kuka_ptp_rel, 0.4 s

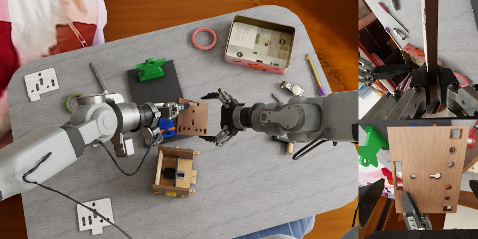R joints -119 -39 51 119 -113 -5 -3, 448 -86 200, 40 66 -64, -91 30 -27, 100. L joints 142 52 -84 -101 41 -17 -1, 485 -55 215, 21 -75 -63, 40 65 -64, 8. Camera 106 63 1254, 31 -9 -95, -26 -97 0

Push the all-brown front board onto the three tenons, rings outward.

R: PTP_REL {A1 2.44, A2 1.58, A3 -1.58, A4 0.97, A5 -0.58, A6 0.37, A7 1.20}
R: GRIP(100.4)
L: GRIP(0.0)
